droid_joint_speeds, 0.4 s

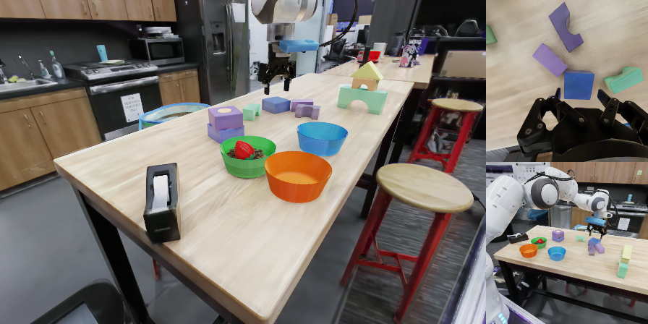R joints -14 45 -9 -68 8 113 -14, 714 -251 61, 0 1 -100, 16 99 1, 89. Camera 153 425 266, 65 -58 -49, -68 -74 -1

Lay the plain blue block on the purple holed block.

[0.00, 0.06, 0.00, -0.02, 0.01, 0.08, 0.00, 0.00]
